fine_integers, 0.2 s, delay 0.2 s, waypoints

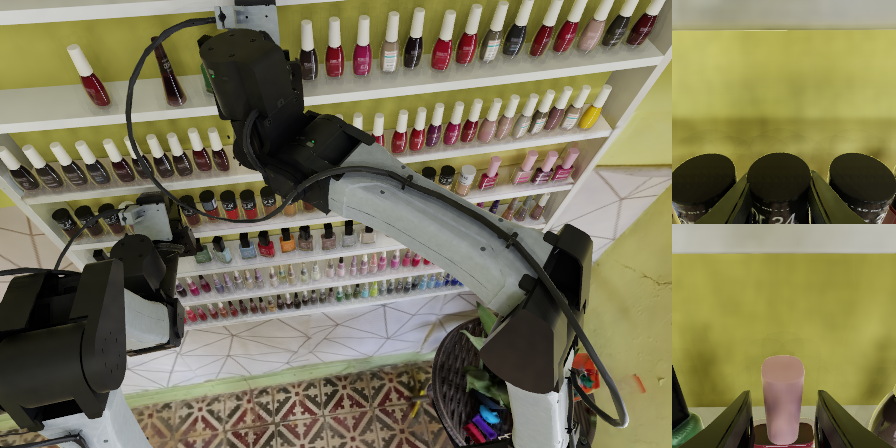R 476 67 347, 99 0 -11, 0 -100 0, 33. L 476 270 61, 99 0 -10, 0 -100 0, 26. Camera -28 40 677, 57 -9 -82, -15 -99 0
47626,6667,34671,23385,-64,20965,3308,47558,26964,6058,23297,-22,21068,2627

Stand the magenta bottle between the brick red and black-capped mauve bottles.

47636,6678,34686,23290,-61,21070,2087,47551,26964,5991,23240,-80,21098,3146
